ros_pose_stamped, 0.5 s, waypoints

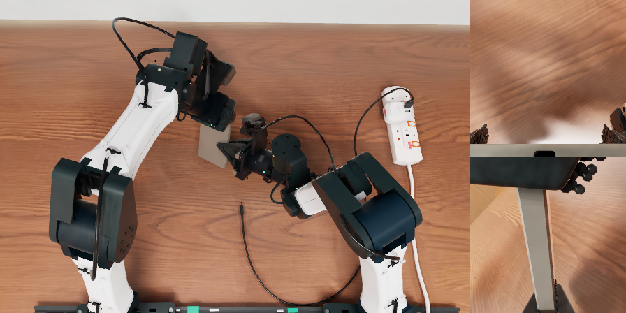R 371 60 83, 48 84 -25, 67 -54 -52, 8. L 429 67 137, 25 -40 -88, -52 -82 23, 78. Camera 25 30 904, 36 0 -93, 1 -100 0
right_pose: {position: {x: 0.3713, y: 0.0598, z: 0.0827}, orientation: {x: -0.767, y: -0.190, z: -0.425, w: 0.442}}
right_gripper: {position: 0.0085}
left_pose: {position: {x: 0.4288, y: 0.0673, z: 0.1370}, orientation: {x: 0.938, y: -0.246, z: 0.180, w: 0.169}}
left_gripper: {position: 0.0783}

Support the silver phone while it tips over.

right_pose: {position: {x: 0.3552, y: 0.0678, z: 0.0847}, orientation: {x: -0.782, y: -0.051, z: -0.346, w: 0.516}}
right_gripper: {position: 0.0000}
left_pose: {position: {x: 0.4288, y: 0.0713, z: 0.1110}, orientation: {x: 0.940, y: -0.222, z: 0.198, w: 0.166}}
left_gripper: {position: 0.0758}
